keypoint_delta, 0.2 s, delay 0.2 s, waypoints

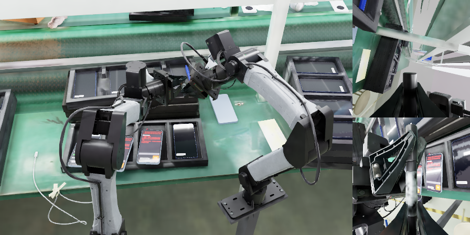R 28 701 845, -67 68 31, 69 72 -10, 12. L 18 722 921, 81 13 58, -1 -97 24, 15. Camera 991, 0 69 72, 100 0 0

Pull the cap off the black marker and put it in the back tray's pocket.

R501492468483494444464479450 L458518523459525538461496543
